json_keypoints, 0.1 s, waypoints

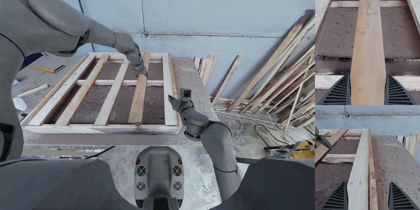R 471 -112 196, 85 0 -52, -1 -100 -1, 94. L 769 156 138, 50 -1 -87, -2 -100 0, 84. Base. Head 0 54. Camera 58 23 667, 59 -1 -81, 0 -100 0
{"right": {"points": [368.8, -111.8, 258.8, 471.5, -54.8, 196.8, 470.8, -168.8, 195.7]}, "left": {"points": [709.0, 157.1, 241.6, 768.2, 104.4, 137.6, 769.8, 208.1, 137.7]}, "base": [0.0, 0.0, 0.000], "head": [0.000, 0.944]}

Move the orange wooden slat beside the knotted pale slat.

{"right": {"points": [368.8, -112.1, 259.4, 471.2, -54.4, 197.3, 471.0, -168.7, 196.0]}, "left": {"points": [707.8, 158.2, 230.5, 768.3, 120.2, 127.3, 769.6, 193.7, 127.2]}, "base": [-0.1, 0.1, 0.000], "head": [0.000, 0.942]}
